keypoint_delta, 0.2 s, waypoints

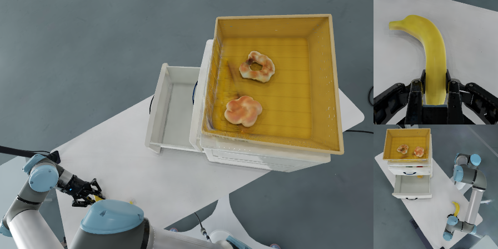R -538 853 -42, 47 76 -44, -69 0 -73, 32. Camera 890, -16 93 32, 99 17 0

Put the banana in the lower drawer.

R531434532480502483525502529
